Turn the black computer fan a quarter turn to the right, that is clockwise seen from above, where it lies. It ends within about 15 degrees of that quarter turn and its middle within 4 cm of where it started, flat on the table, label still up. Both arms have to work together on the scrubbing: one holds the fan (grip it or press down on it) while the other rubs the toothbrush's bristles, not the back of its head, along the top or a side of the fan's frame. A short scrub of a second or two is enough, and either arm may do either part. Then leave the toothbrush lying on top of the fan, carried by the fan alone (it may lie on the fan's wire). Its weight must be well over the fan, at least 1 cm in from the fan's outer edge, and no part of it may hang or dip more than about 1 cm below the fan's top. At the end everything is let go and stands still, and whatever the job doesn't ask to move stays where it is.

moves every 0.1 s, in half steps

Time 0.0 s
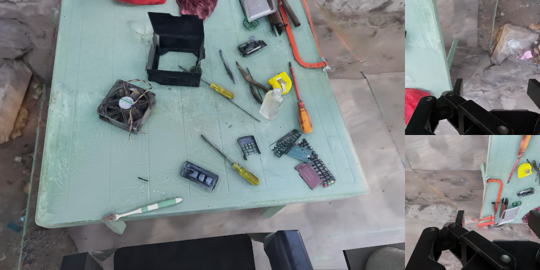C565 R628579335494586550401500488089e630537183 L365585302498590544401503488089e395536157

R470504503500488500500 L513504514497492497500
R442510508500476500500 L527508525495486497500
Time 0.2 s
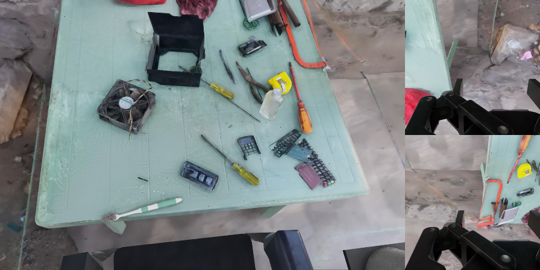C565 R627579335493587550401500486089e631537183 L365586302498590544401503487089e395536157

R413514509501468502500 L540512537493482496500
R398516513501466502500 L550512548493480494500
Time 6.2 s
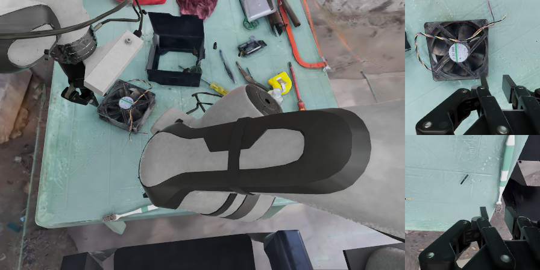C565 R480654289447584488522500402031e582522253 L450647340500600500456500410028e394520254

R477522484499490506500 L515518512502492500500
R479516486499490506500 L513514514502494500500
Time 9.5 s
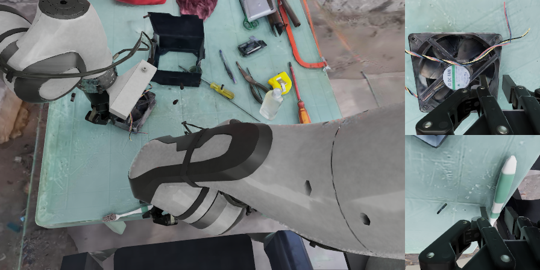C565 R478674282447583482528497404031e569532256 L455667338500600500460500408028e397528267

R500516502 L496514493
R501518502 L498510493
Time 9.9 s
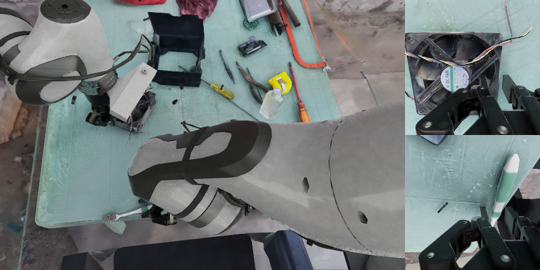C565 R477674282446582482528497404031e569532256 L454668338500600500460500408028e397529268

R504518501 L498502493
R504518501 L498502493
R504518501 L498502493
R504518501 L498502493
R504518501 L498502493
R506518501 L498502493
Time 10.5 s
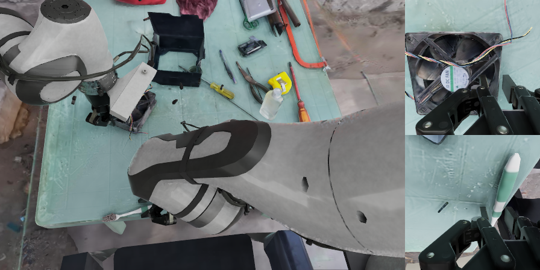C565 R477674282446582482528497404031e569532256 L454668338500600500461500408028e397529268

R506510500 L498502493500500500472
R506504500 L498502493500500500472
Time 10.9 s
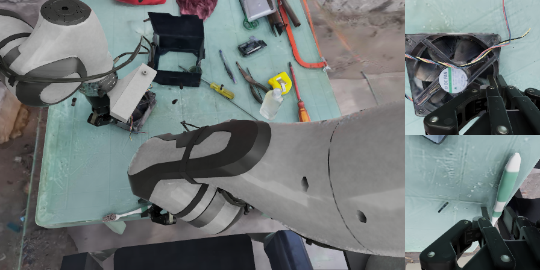C565 R477674282446582482528497404029e569532256 L455669338500600500460500408008e397529268

R506504500499500498471 L497494497500500500492
R507504498499500498481 L497490497500500500492
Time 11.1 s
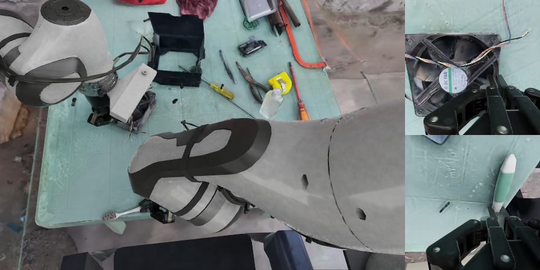C565 R477674283446582482528497404011e569532256 L455669338500600500460500408008e397529268

R507504496499500498489 L497490497500500500492
R507502496499500496489 L497490497
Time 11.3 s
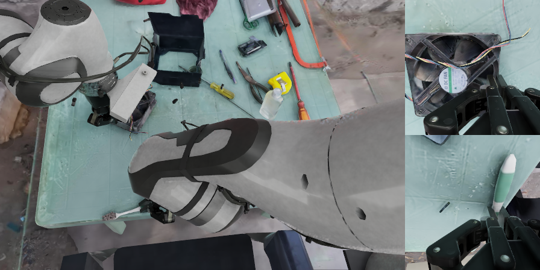C565 R477674283446582482528497404011e569532256 L455669338500600500460500408008e397529268

R507490496499500496489 L491490502500516500492
R507476496 L484490506500534500492
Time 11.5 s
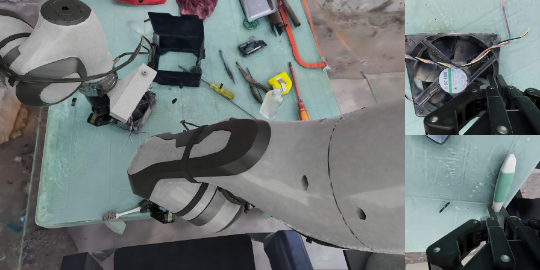C565 R477674283447582481528497404011e569532256 L455669338500600500458500409008e397529268

R509448488487510493490 L478490513500550500492
R511420480476522490490 L473490518500558500492
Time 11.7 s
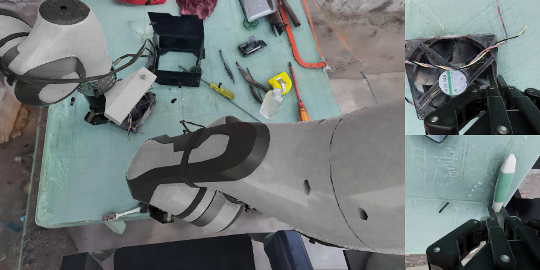C565 R477673282448583480526494404011e570532256 L453669338500600500448500415008e396529268

R511394472466530487490 L472490522500560500493
R514376469460534486490 L475490525498562500493
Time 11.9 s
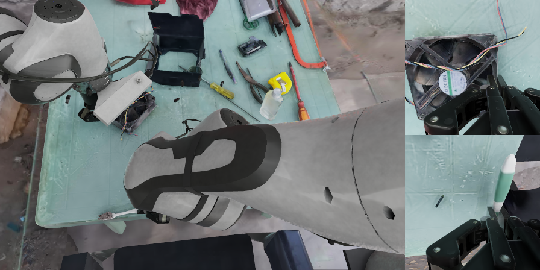C565 R476669281450584478521487403011e572530256 L451669339500600501439500421007e396529268

R521392474458536485490 L481490526498562500493
R525414482456538485490 L487490528498562500493
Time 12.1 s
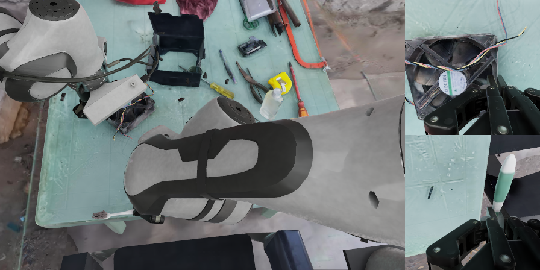C565 R475660278451583473510474404011e577526255 L449669341499600501426500433007e394529268

R529438501457538483490 L492490531496562499493
R527454515457538481490 L495490534496562499493
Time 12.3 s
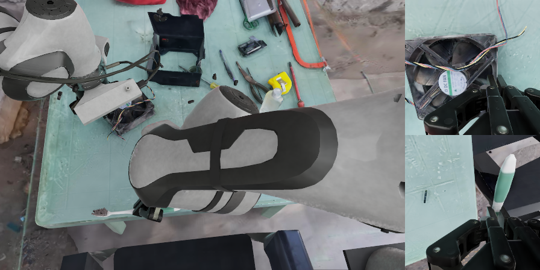C565 R477657278451581468500464407011e579524256 L448669342499600501417500445007e393529269

R525460531457538481490 L496490538496562499493
R519458540457538481490 L498490541496562499493
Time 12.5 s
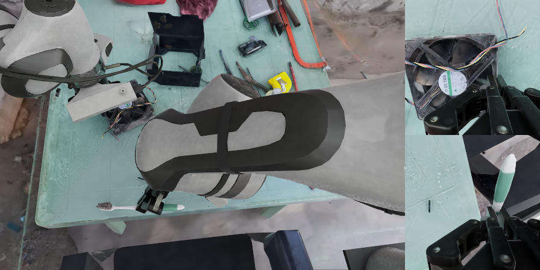C565 R479656280452580464489454412011e580524257 L447669344500600502409500458007e392530270

R512456549457538483490 L499490543496562499493
R504454555457536483490 L499490543496562501493
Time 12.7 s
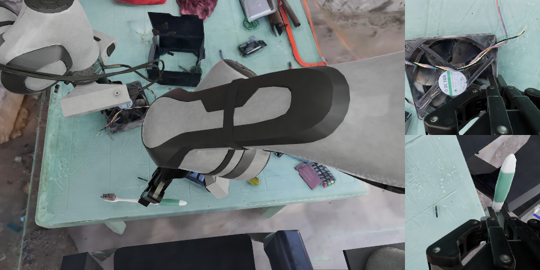C565 R480654283453579461481448417011e581524259 L447669345500600502405500468007e391531270

R500456558457536483490 L503490544496562501493
R497460559457536483490 L505490545496562501493
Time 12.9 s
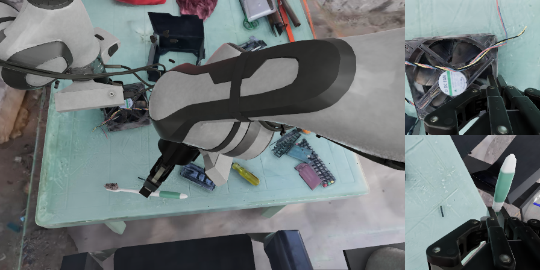C565 R480651287452576457472440425011e582524261 L447668347499600502402500482007e390532272

R493468560457536481490 L507492543494562499493
R492476564457536481490 L508492541494562499493
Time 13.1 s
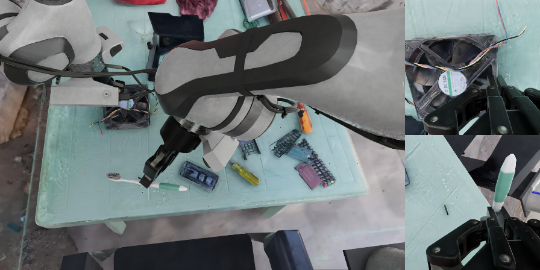C565 R480649292450572452461432438011e582525264 L447668350499600502400499501007e389533273

R488480569458536479490 L508492541494562499493
R487484575458536479490 L510492542494562500493
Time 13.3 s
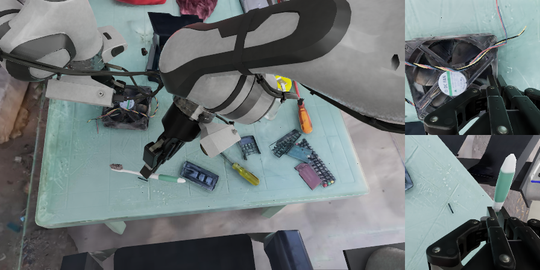C565 R480648297449569449453428449011e581526267 L448668352500600502401499516007e388535275

R484486578460534479490 L510490540494560500493
R485488575463530482490 L511492536494554500493
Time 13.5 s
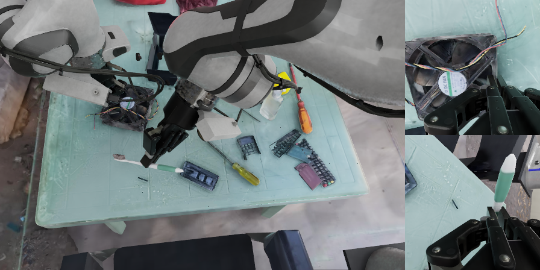C565 R480647302447566447446426461011e579529270 L449668354499600502404499529007e388536276

R484488564469524486490 L510492532494546499493
R484488554474520487490 L506492524494530499493
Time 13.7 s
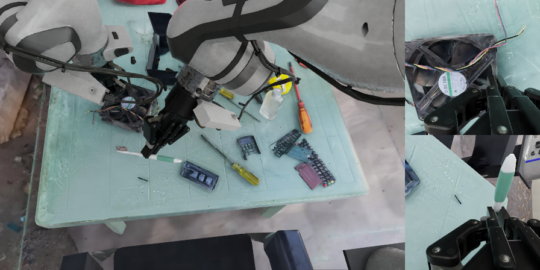C565 R480647307446564445441425470011e578531273 L450668355500600502408499539007e388538277

R484488545480516491490 L501492519494518499493
R484488537484514492490 L497492514494512500493
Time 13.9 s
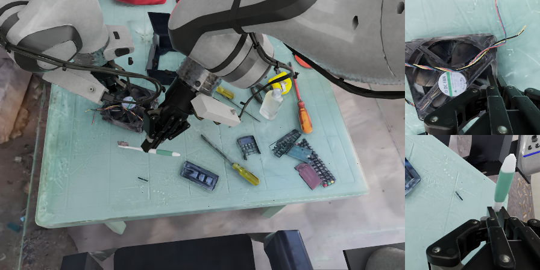C565 R479647310446563444439425476011e577532275 L450668356500600502409499542007e388538278

R486486531485512492490 L495492511494508500493
R487486528487512495490 L495492511496506501493
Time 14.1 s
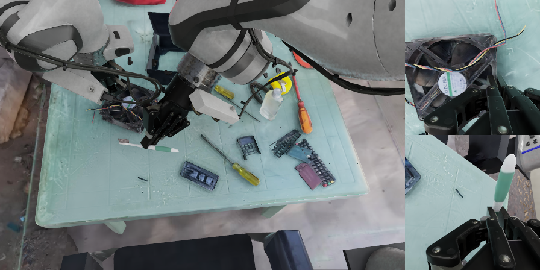C565 R479648312445562444437425479011e577534277 L450668356500600502410499543007e387538278

R487484526489510495490 L496492509494506500493
R489484526489510495490 L496492509496504501493
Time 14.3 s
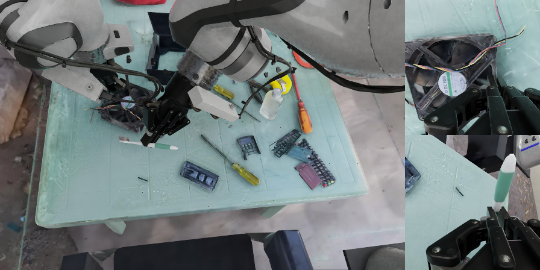C565 R479648313445562444436426481011e577534277 L450668356500600501410499544007e387539278

R489484526489510495490 L498494508
R489484520490508498490 L501496504
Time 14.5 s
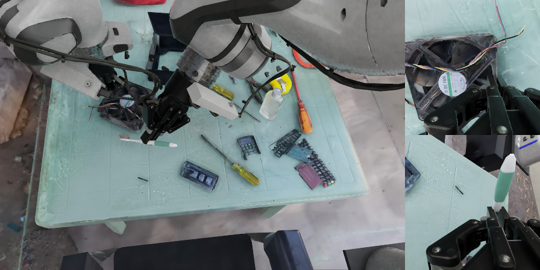C565 R479648314445561443435426484011e576535278 L449668357499600500411499545007e386539279

R490484514492506498490 L504498501
R489484510494504499490 L502498499
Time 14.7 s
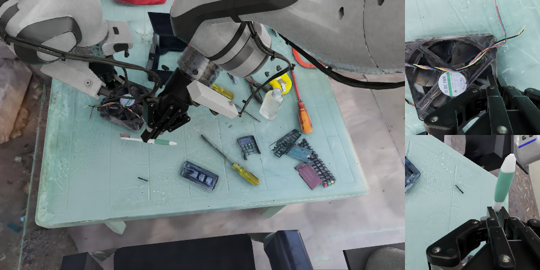C565 R479648315444560443434426486011e576536279 L449668358500600500411500545007e386540279

R490484508496504499490
R490484506
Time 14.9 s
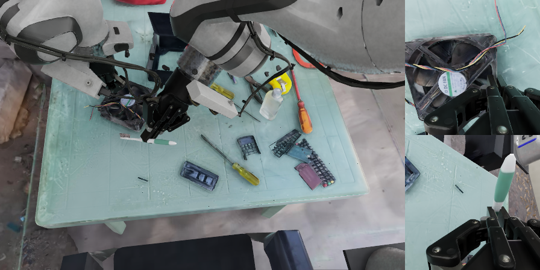C565 R478648315444560443434426486011e576536279 L450668357500600500411500545007e386540279

R490484506
R493486504
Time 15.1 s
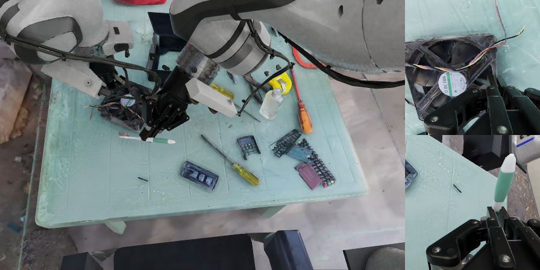C565 R478647316444560443434426487011e576536279 L450668357500600500411500545007e386540279

R495490503
R498496500
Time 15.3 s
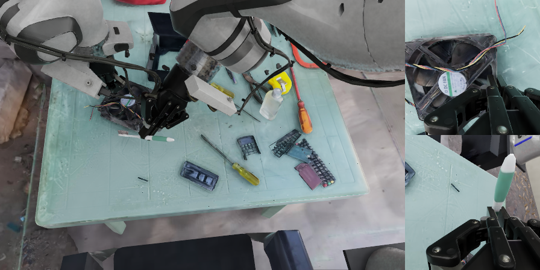C565 R477646317444560443434426488011e576536279 L450668357500600500411500545007e386540279

hold
hold
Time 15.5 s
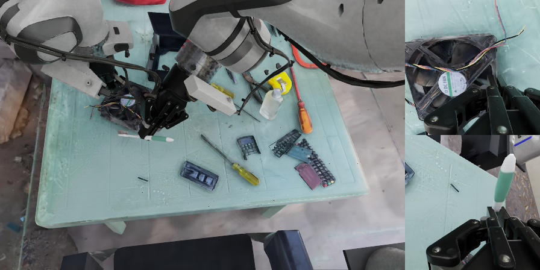C565 R477646316444560443434426488011e576536279 L450668357500600500411500545007e386540279

hold
hold
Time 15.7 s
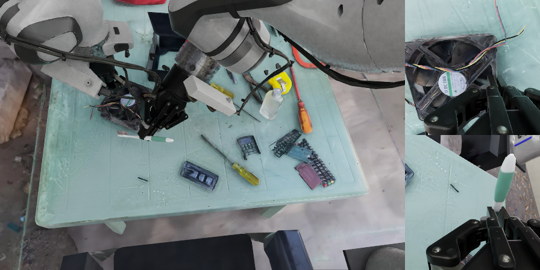C565 R477646316444560443434426488011e576536279 L450668357500600500411500545007e386540279

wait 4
R506522510496502499490 L498502500
R510544519493502496490 L498506500
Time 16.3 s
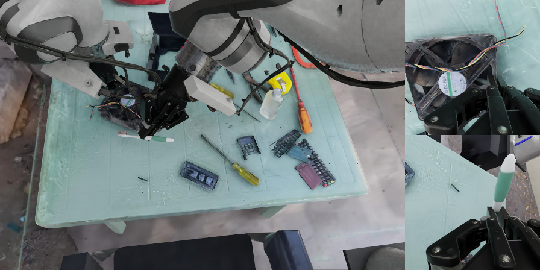C565 R478647316444560443433426489011e575536279 L450668357500600500411500545007e386540279

R510554525491502496490 L498506500
R508556533488502497490 L498506500
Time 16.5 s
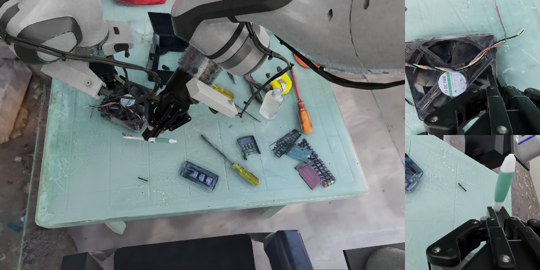C565 R479651318444560442432427491011e574538281 L449668357500600500411500545007e386540279

R503540536490502499490 L500506498
R501522537494500500490 L500506498
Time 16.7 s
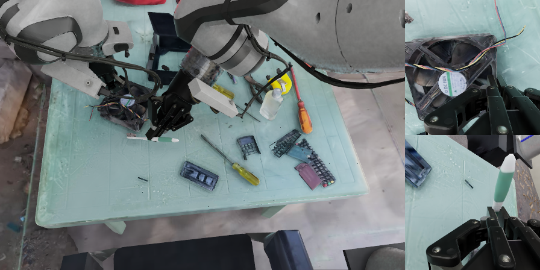C565 R480655320444559441431428493011e573541283 L449668357500600500411500545007e386540279

R498508532 L500506498
R497498528 L502504499
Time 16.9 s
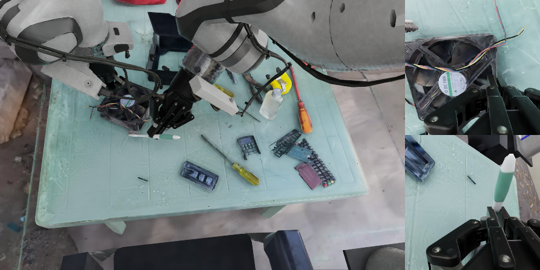C565 R481655322444558441431428494011e573543285 L449668357499600500411500545007e386540279

R485496527
R472496528
